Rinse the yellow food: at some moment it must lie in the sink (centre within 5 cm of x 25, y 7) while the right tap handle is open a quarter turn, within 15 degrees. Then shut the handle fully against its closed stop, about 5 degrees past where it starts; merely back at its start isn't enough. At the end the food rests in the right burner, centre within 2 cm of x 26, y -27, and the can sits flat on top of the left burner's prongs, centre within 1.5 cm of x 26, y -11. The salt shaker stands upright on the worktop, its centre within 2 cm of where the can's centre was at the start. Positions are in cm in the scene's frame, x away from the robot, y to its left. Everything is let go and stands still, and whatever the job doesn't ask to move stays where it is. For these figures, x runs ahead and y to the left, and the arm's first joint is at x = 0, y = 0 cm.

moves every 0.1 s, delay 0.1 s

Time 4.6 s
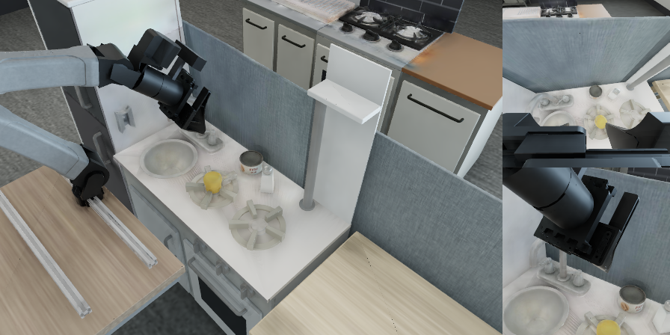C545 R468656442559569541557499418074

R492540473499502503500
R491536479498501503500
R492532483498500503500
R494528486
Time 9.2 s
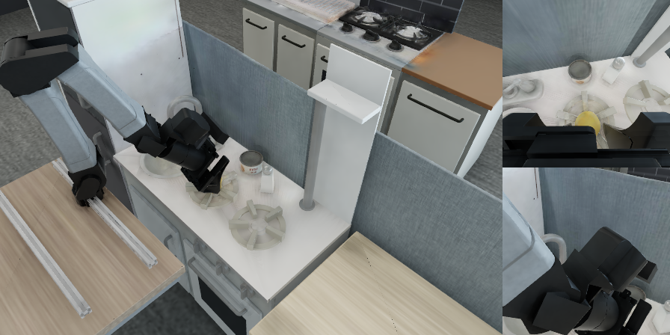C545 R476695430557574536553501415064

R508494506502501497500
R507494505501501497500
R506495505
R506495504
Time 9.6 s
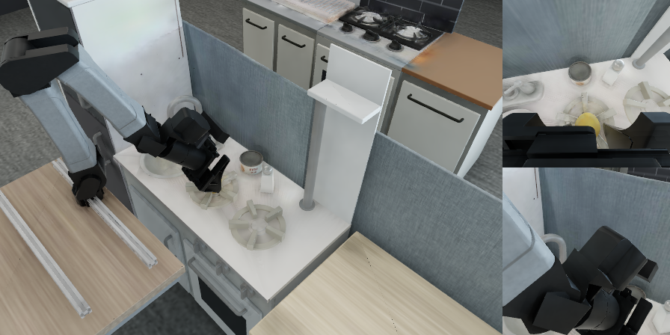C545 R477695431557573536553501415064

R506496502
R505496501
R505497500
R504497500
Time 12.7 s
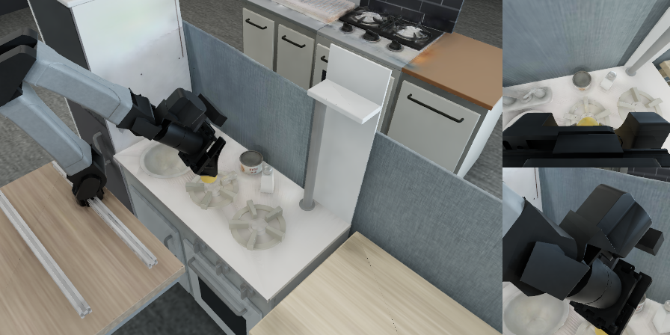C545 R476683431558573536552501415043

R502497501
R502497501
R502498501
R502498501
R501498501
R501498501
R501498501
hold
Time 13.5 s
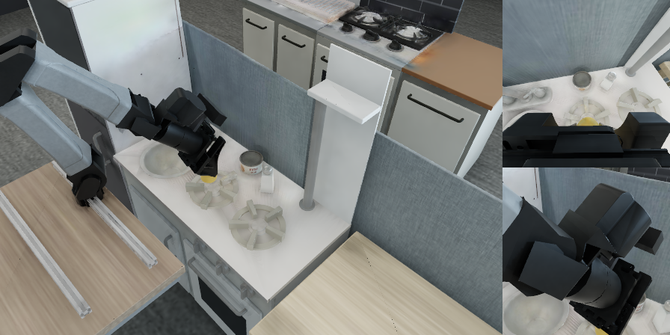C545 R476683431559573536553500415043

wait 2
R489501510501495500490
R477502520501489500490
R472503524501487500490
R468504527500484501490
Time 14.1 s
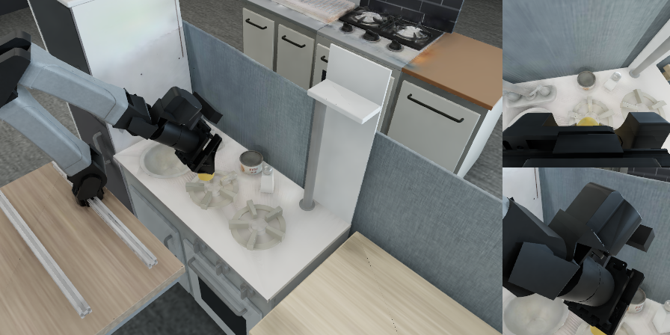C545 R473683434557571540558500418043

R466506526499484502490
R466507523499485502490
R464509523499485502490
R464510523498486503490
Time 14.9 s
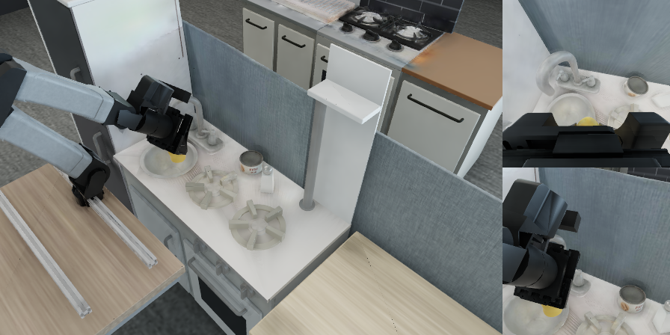C545 R452685452537571560585501447043

R481518523499492499490
R488525524500495498490
R494525522500497498490
R503525518502501497490
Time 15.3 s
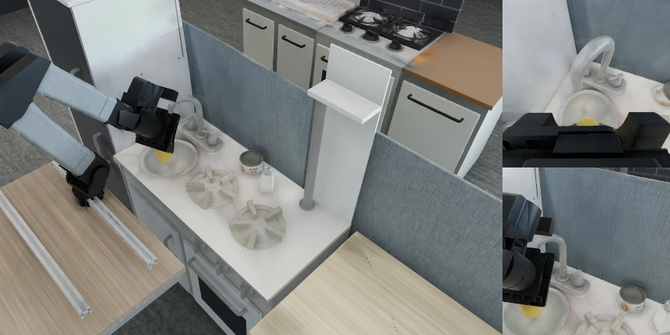C545 R442692459524574562592503460043

R512520517504503495490
R515520515505504495490
R513515513505504495490
R513510513505504495490
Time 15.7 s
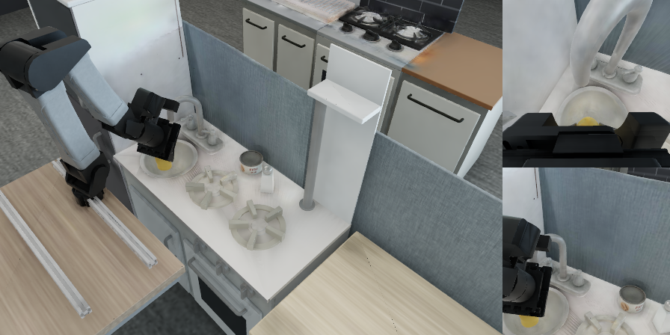C545 R441702461522576561592504462043

R512507513505504495490
R511507510504504495490
R509508507503504496490
R507508505502504497490
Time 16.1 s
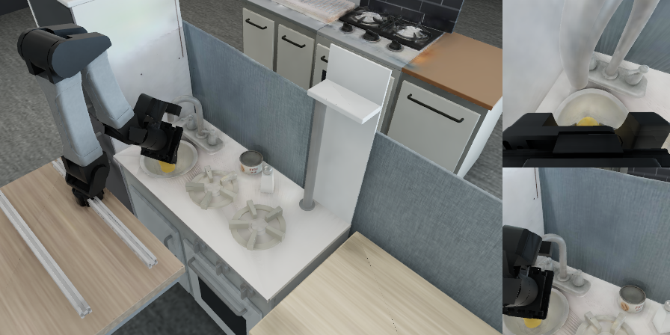C545 R442705463524574563592503462043

R507508505502504497490
R507508504501504497490
R506507503501504497490
R506504502501504497490
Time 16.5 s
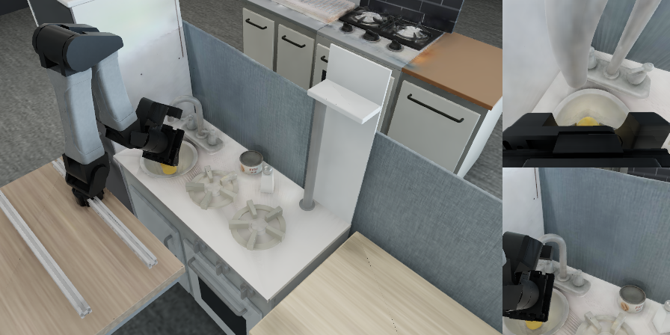C545 R443708464525573564592503462043

R505502502501503498490
R505501501500503498490
R504502500499503498490
R504503500499503499490
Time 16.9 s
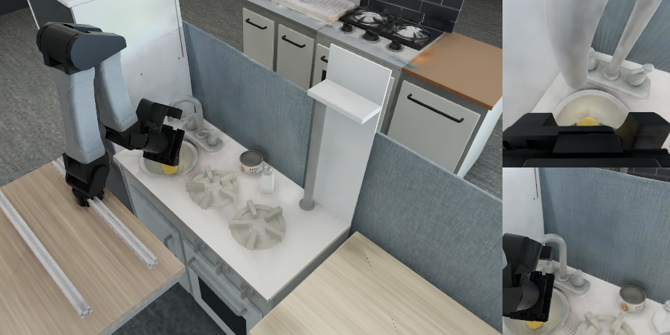C545 R443708464525572565592502462043

R503503500499503499490
R503502500
R503499502
R502499501
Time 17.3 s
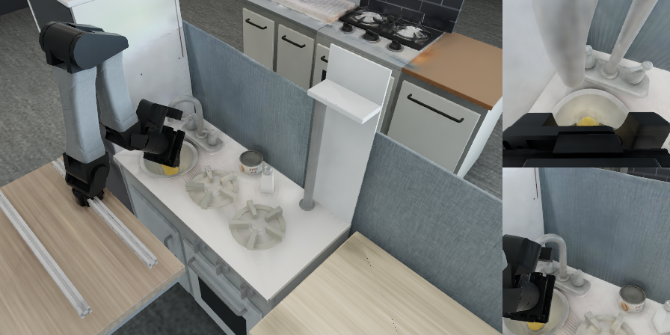C545 R444709464527572564591501460043

R501499502
hold
hold
hold
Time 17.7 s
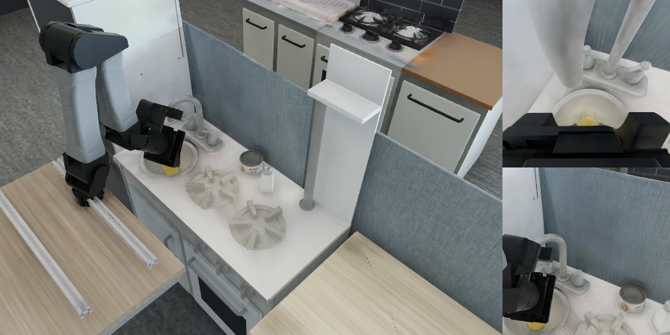C545 R444709464528572563591501459043

hold
hold
hold
hold
hold
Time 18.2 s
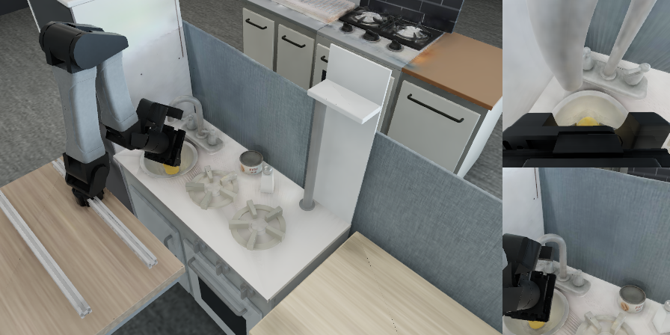C545 R444708465528572564591501459043

hold
R499501499500500500520
R499501499500500500520
R499501499500500500517
hold
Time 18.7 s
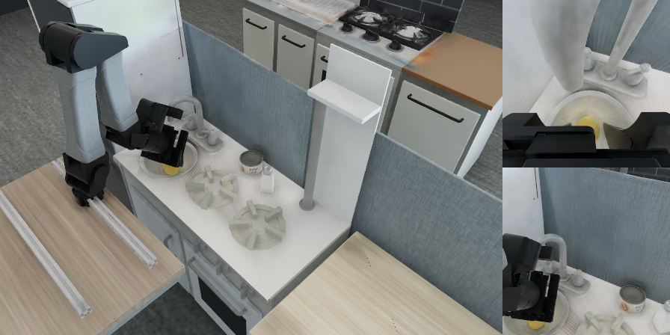C545 R444708465528572564591501459063

hold
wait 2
R500479495500501501500
R501456490501502501500
R509438484503505504500
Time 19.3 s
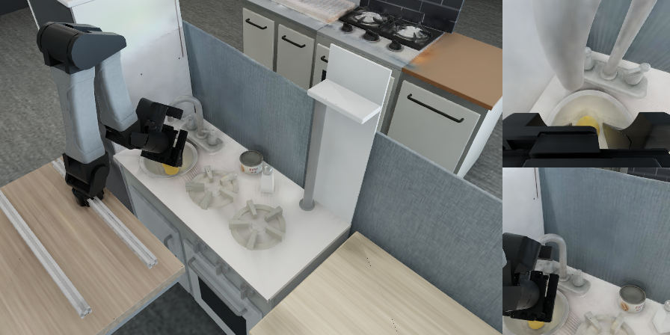C545 R444706465529571564591501459062

R515437477503508508500
R520461470499511516500
R515481469498511523500
R510496481500510525500
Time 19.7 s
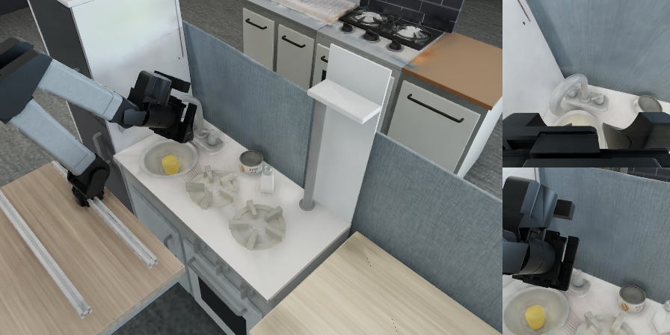C545 R457682463540562568584504446062

R506499496503508523500
R503498507505506519500
R504496511506506515500
R506494512506506512500
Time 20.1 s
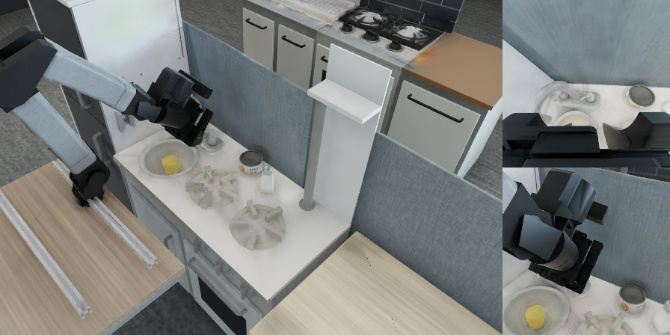C545 R462681461536567564576519438062

R506495512506505510500
R506495511505505508500
R506494510505504506500
R508492510506503505500
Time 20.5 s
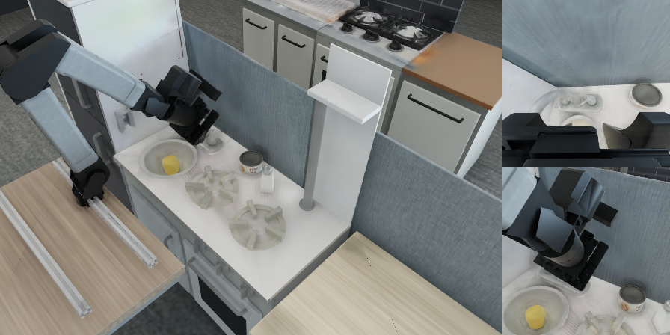C545 R463681464534569564569528433062

R509491511506503503500
R509490511506503503500
R509490510505503502500
R508490509505501501500
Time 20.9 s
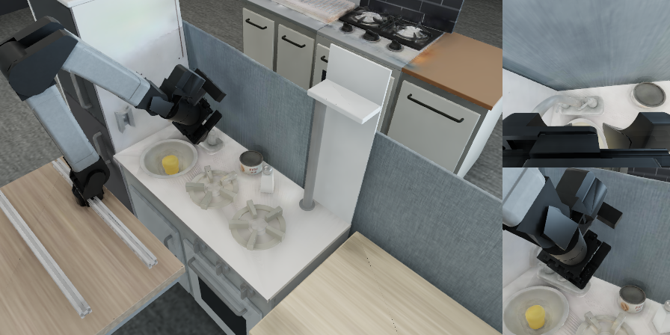C545 R465681466534569564566531431062

R506491506504501500500
R504492505503500500500
R504493504503500500500
R504493504503499500500
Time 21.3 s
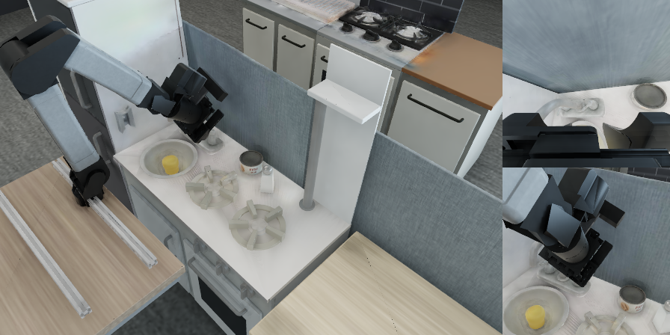C545 R465681467534568564564533431062

R503494503
R502496502
R501498500
hold
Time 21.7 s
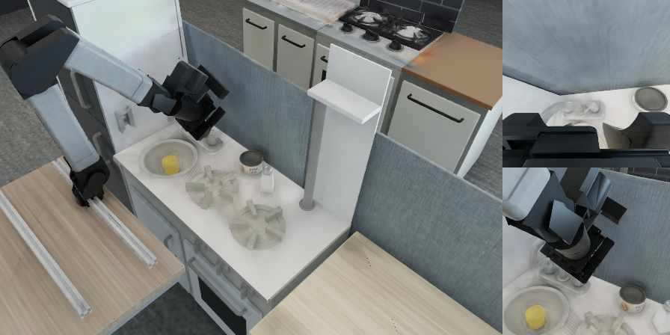C545 R466679468534567566565534432062

hold
hold
hold
hold
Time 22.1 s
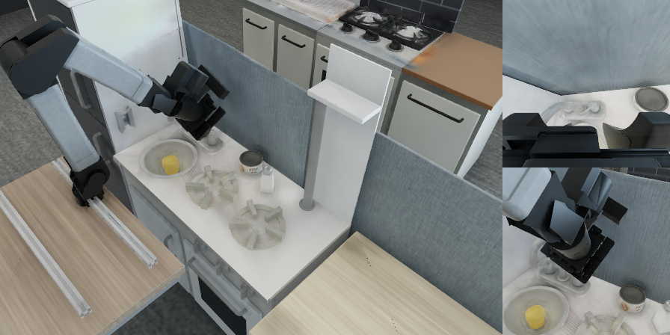C545 R466679468534567567565535432062

R503500507500500499460
R505499514500500499460
R507498522500500499460
R508497527500501499473
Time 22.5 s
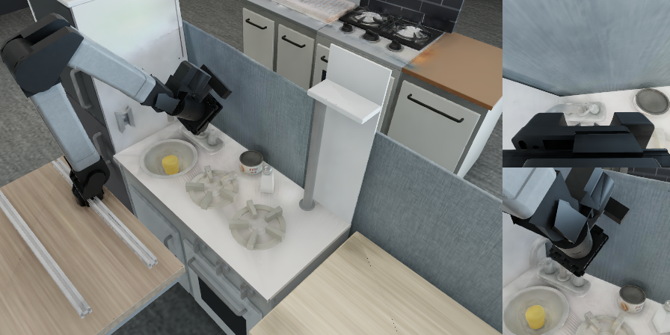C545 R468679469533567567565535433016

R509498531500501499495
R510501531500503498500
R509511522499504498500
R505518513499504498500
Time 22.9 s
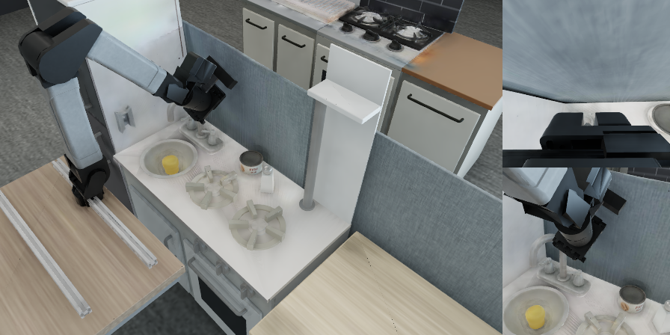C545 R470679479531566569566537435000

R504521506498504499500
R503515503499503498500
R500514501499503498500
R499513500499502498500
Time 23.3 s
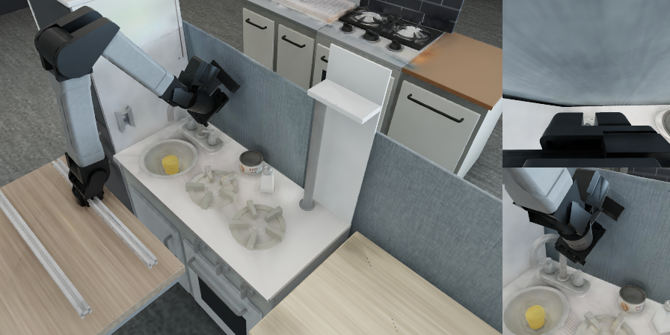C545 R472683482532566568566537434000

R497516498498502499500
R494519496497502500500
R492520494497502500500
R492520493497502500500
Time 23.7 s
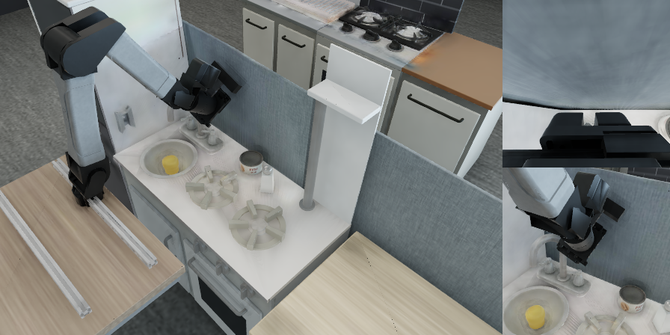C545 R473685483533564569566537435000

R492520493496502500500
R493516494496502500500
R493513495497502500500
R493511494497502500500
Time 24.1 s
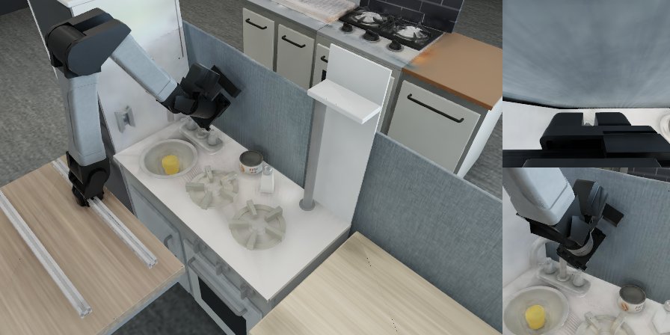C545 R473687483533564569566537434000

R492512494496502501500
R491513493496502501500
R491513493496502501500
R493511494496502501500
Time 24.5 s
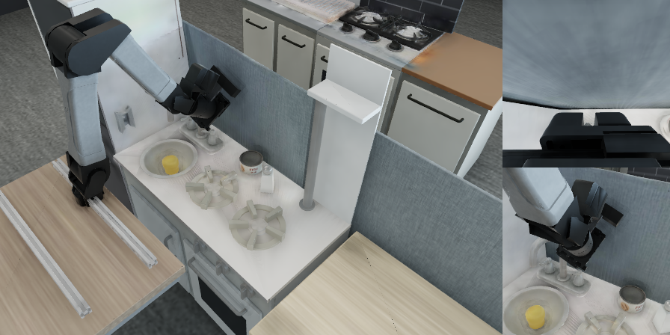C545 R472688482534565568566536434000

R497507496498502501500
R500502499
hold
hold
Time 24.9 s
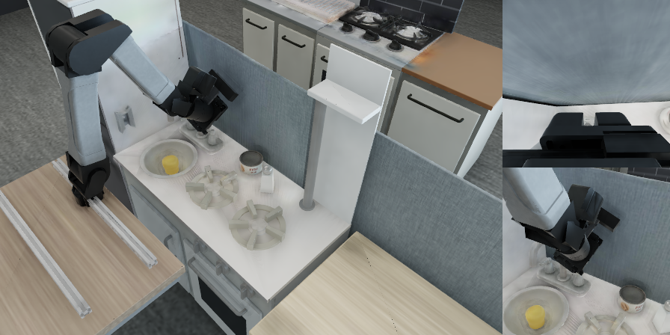C545 R471690481534566566564535432000

hold
hold
R496503496
R492507492
R489508487
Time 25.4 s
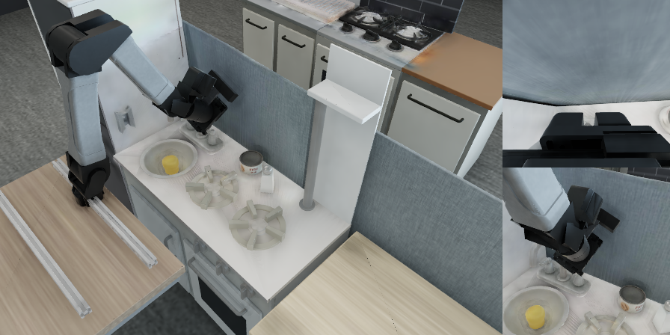C545 R471691481535566567564535432000

R487507484
R487507479
R488507475496499503500
R489508475495499504500
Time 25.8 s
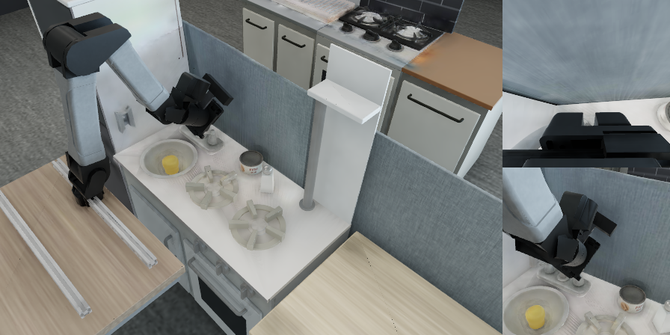C545 R470691479538562569565535433000

R492508477495498505500
R493507480495498505500
R494507481496497505500
R496507479495498505500
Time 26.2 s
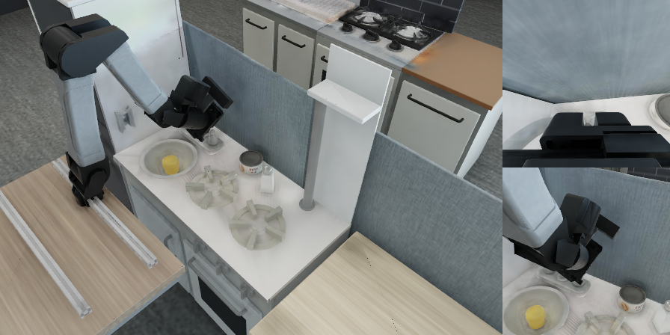C545 R470691477539562569565535432000

R497507478495498504500
R497507480495499504500
R496506483495499503500
R496505486495499503500
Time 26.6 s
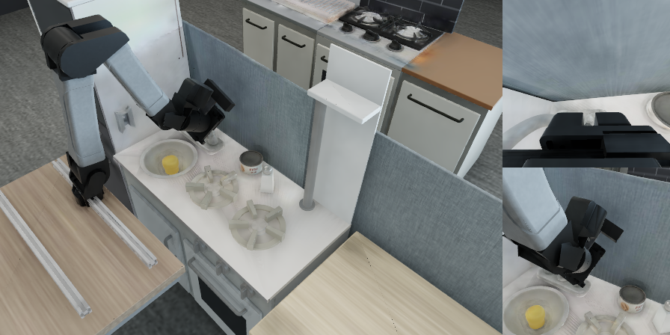C545 R470692474536563569565536433000

R497502490496499502500
R499499492
R500498493
R501496495
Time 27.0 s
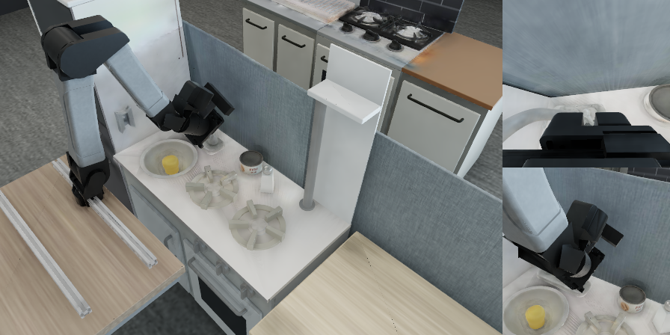C545 R469694471534567566564535431000

R502495498
R502495500
R502496502
R501497502
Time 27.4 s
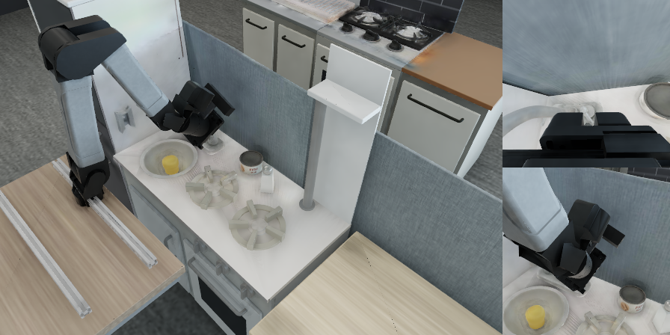C545 R469693470535567566564534431000

R501497503
R502497503
R502498503
R501498502
R501498502
R501498502
R501498502
R501498502
R501498502
R501498502
R501498502
R501498502
R501498502
R501498502
R501499501
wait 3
R502485499
R504470496
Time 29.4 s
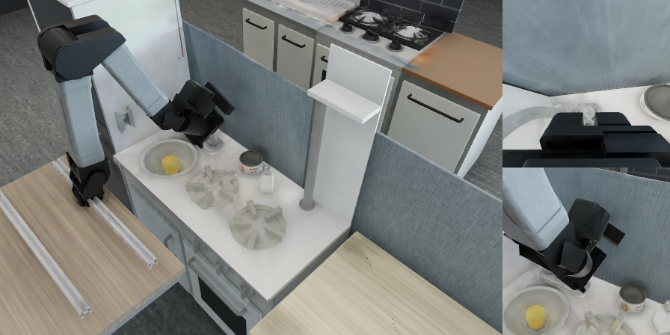C545 R469692471535567566564534432000

R513473490
R517487484
R513509479496499504500
R499526482494498507500
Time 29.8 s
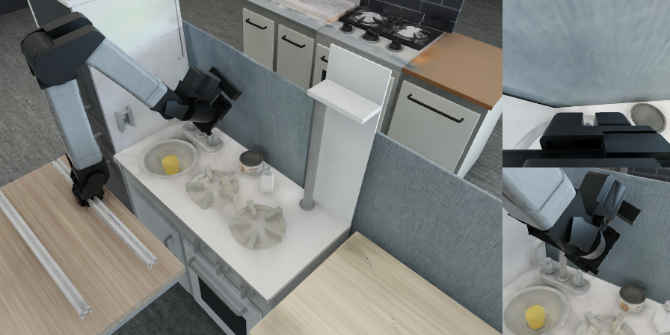C545 R479680469541560569565534432000

R492532489494497508500
R490533495494497507500
R492529496496498506500
R495525497497499504500
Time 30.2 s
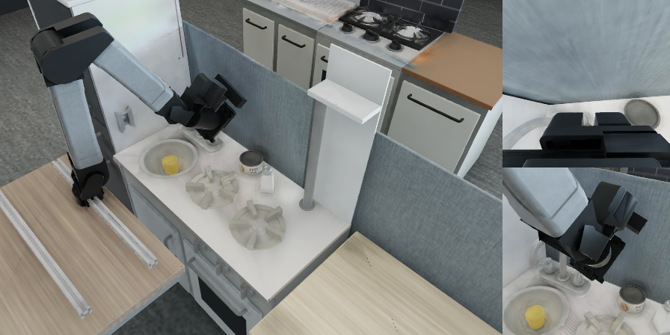C545 R478685467537564568565534432000

R496523498498499502500
R497522498498499502500
R496523497498499502500
R494522496497499503500
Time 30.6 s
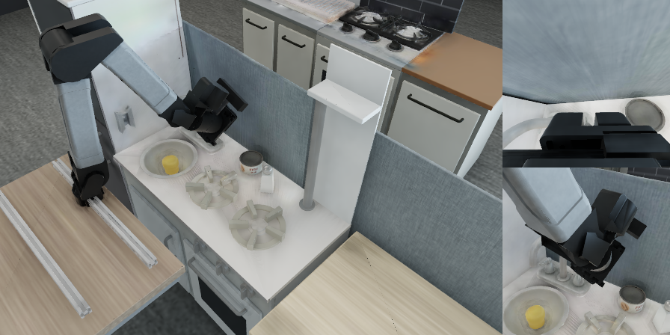C545 R479688468537564568565535432000

R494520495497499503500
R493518495497499503500
R493517495497500503500
R493517495497500503500
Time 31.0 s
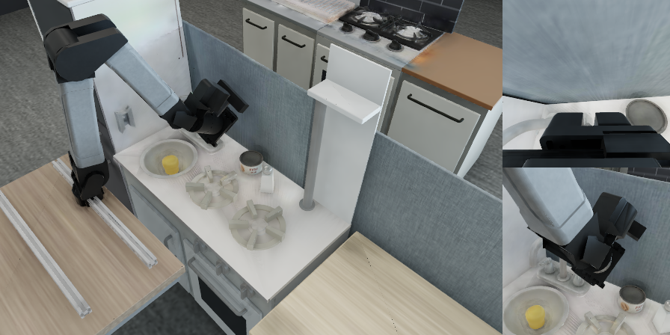C545 R479689468537564568565534432000

R492517494497500503500
R492516494497500503500
R493511495498500502500
R497506497
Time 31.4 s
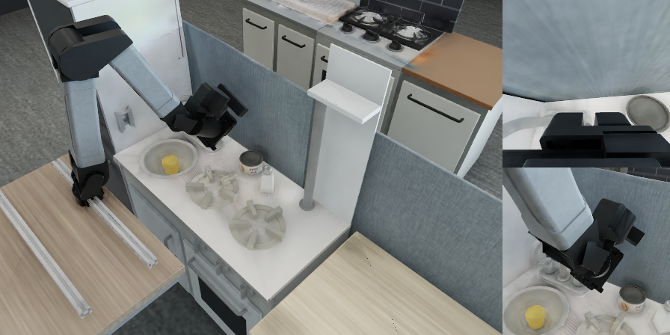C545 R477692467535566567564535432000

hold
hold
hold
hold
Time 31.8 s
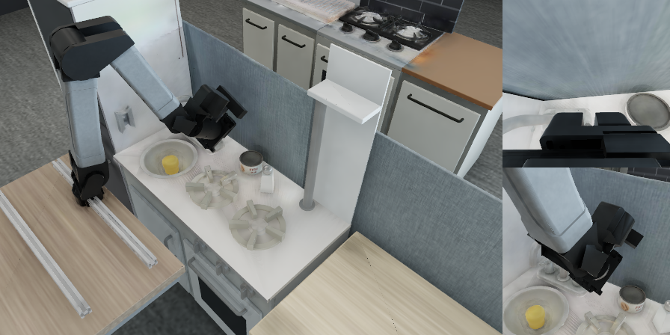C545 R477692467535565567565535432000

hold
R491501507499497501500
R485501514499494501500
R485501514499494501500
R484500515499493500500
